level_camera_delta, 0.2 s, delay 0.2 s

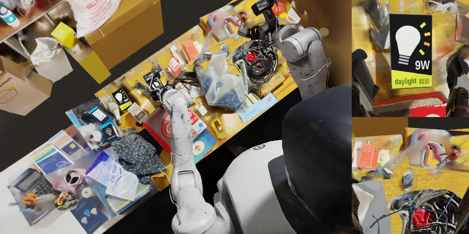R 288 803 545, -42 57 70, 85 -2 52, 120. L -91 1041 363, -37 77 53, 82 0 57, 88. Camera 1129, -1 98 21, 100 1 0

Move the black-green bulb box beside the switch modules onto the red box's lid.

L500508502500499500499
